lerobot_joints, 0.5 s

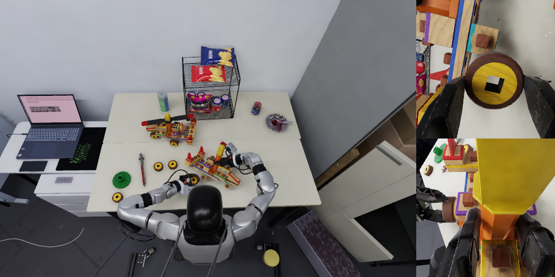R joints -73 -51 59 33 80 48 49, 351 -68 123, 15 84 -52, 64 -48 -59, 28. L joints -48 78 -73 -31 -6 8 -2, 270 61 80, 52 -68 -51, -67 5 -74, 51. Camera -157 8 1169, 53 -2 -85, -1 -100 2
{"right_j1.pos": -73.4, "right_j2.pos": -51.3, "right_j3.pos": 59.2, "right_j4.pos": 33.2, "right_j5.pos": 80.3, "right_j6.pos": 48.4, "right_j7.pos": 48.9, "right_grip.pos": 33, "left_j1.pos": -48.1, "left_j2.pos": 77.9, "left_j3.pos": -73.4, "left_j4.pos": -30.9, "left_j5.pos": -6.2, "left_j6.pos": 8.0, "left_j7.pos": -2.1, "left_grip.pos": 62}

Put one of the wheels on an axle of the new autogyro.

{"right_j1.pos": -73.4, "right_j2.pos": -51.3, "right_j3.pos": 59.2, "right_j4.pos": 33.2, "right_j5.pos": 80.3, "right_j6.pos": 48.4, "right_j7.pos": 48.9, "right_grip.pos": 0, "left_j1.pos": -47.9, "left_j2.pos": 77.4, "left_j3.pos": -72.9, "left_j4.pos": -30.8, "left_j5.pos": -6.3, "left_j6.pos": 7.5, "left_j7.pos": -0.9, "left_grip.pos": 13}
